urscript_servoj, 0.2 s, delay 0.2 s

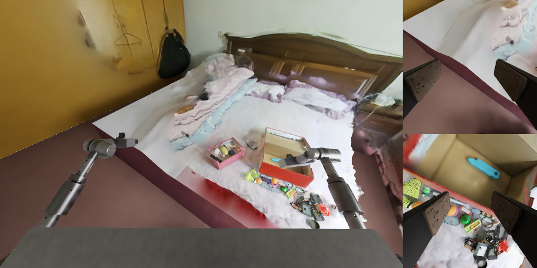R joints 103 -94 -66 -81 9 71 -13, 585 -547 175, 39 -17 -90, 4 -98 20, 58. L joints 74 109 -96 -96 6 60 -15, 663 444 306, 72 0 -69, 1 -100 2, 78. Torso joints 194. Base. Camera 81 2 918, 73 0 -68, 0 -100 1
servoj([1.7941, -1.6351, -1.1468, -1.4121, 0.1594, 1.2354, -0.2288]) # right
rq_move(66) # right
servoj([1.2902, 1.8979, -1.6802, -1.6688, 0.0972, 1.0543, -0.2533]) # left
rq_move(0) # left
set_torso([0.194])
set_base([0.000, 0.000, 0.0000])

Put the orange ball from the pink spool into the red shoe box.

servoj([1.7694, -1.7791, -1.1221, -1.4491, 0.0227, 1.1987, 0.0356]) # right
rq_move(64) # right
set_base([0.000, 0.000, -0.0004])
